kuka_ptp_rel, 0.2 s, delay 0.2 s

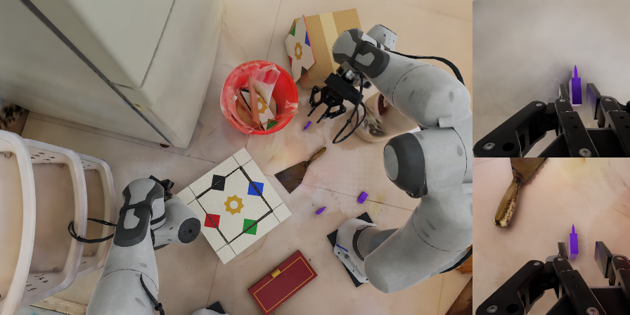R joints -6 32 -20 -114 37 101 19, 450 -388 53, -29 65 -71, 92 40 -1, 35. L joints 1 19 -9 -140 108 157 43, 500 238 24, 50 25 -83, 45 -89 0, 24. Camera 373 42 1100, 8 -11 -99, -49 -87 5

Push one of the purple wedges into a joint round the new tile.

R: GRIP(34.7)
L: PTP_REL {A1 -0.09, A2 -0.11, A3 -0.10, A4 -0.12, A5 0.23, A6 -0.39, A7 -0.35}
L: GRIP(0.0)
